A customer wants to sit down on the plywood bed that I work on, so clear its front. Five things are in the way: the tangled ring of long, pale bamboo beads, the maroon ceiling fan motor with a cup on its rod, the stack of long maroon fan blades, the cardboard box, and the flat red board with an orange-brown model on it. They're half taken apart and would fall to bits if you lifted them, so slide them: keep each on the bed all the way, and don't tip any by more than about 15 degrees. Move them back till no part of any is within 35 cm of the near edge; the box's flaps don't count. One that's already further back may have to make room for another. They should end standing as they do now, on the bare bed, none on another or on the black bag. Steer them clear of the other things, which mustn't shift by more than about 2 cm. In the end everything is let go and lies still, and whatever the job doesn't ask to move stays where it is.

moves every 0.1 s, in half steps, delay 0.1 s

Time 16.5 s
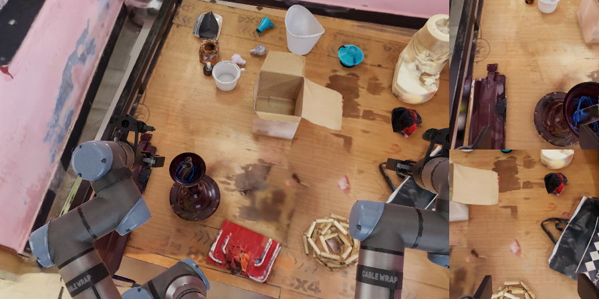C564 R618727351512588546597500475087 L446743366511589545597500478087

hold
L482516497497498503500
L432562486489496512500
L362630463476490525500
L289704422459488535500
L316680426463488529500
L362638438470492523500
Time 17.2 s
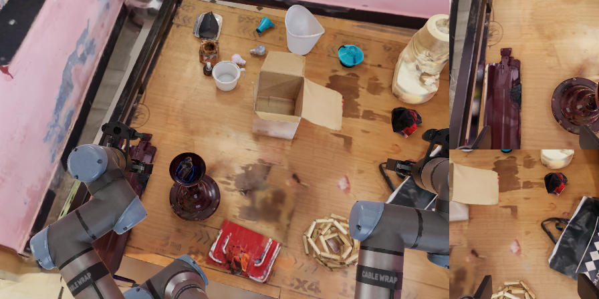C564 R618727351512588546597500475087 L432756362501593537598506481087

L341670394459492524500
L315720329441490526500
L344692345448492521500
L387646373458494514500
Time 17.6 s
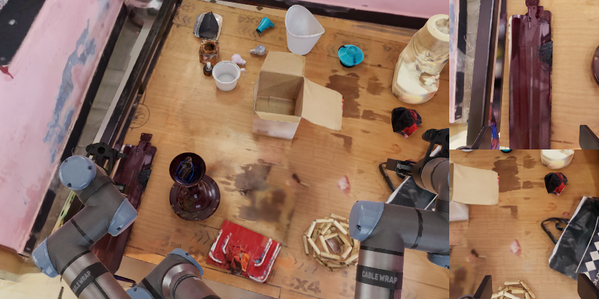C564 R618727351512588546597500475087 L412777350490597521597514483087

L394668326448494509500
L404696271434496505500
L423668298444496502500
L451624344456498500500
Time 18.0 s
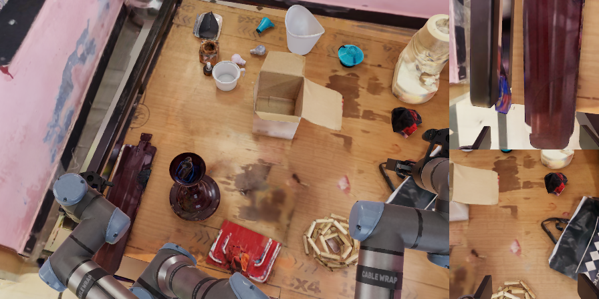C564 R618727351512588546597500475087 L397798330484599498597515482087

L475628321451498493500
L498632301448498488500
L513634289444500485500
L522612318453500484500
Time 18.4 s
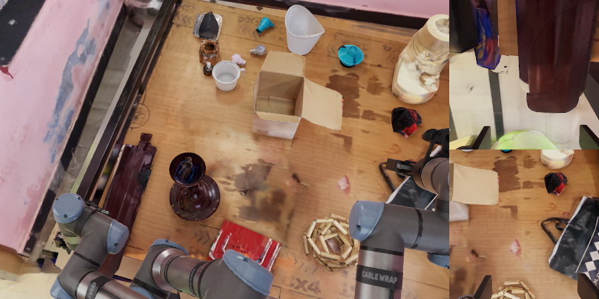C564 R618727351512588546597500475087 L392815307486596477598510480087

L523576372466500486500
L519546422480500490500
L512524460490500495500
L506512481
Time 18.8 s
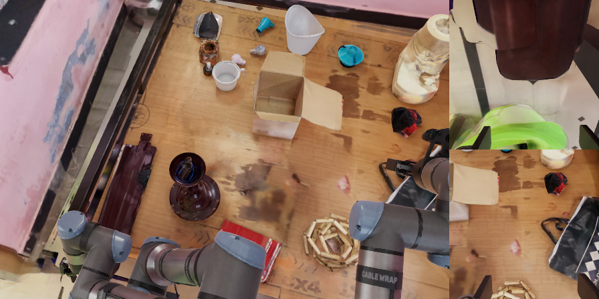C564 R618727351512588546597500475087 L394826290491592462598501479087

L503506491
L501502496
hold
hold
